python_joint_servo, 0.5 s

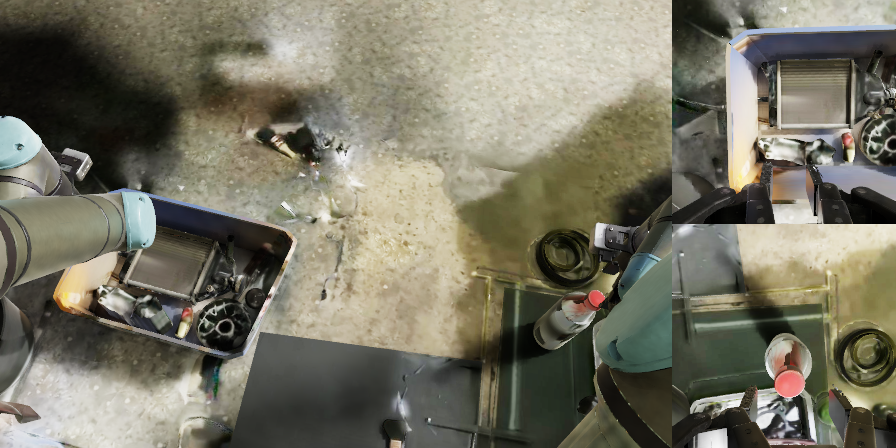R joints 62 -48 102 -143 -90 67, 600 -399 293, 0 1 -100, 100 -9 0, 60. L joints 104 -50 109 -151 -88 -160, 532 500 289, 3 4 -100, -11 -99 -4, 30. Camera 182 -8 1219, 44 8 -89, 18 -98 0
right.servo_j([1.077, -0.844, 1.778, -2.503, -1.574, 1.170])
right.gripper.move(0.060)
left.servo_j([1.808, -0.879, 1.902, -2.640, -1.534, -2.785])
left.gripper.move(0.030)

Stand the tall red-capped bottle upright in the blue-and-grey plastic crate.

left.servo_j([1.853, -0.892, 1.877, -2.604, -1.538, -2.740])
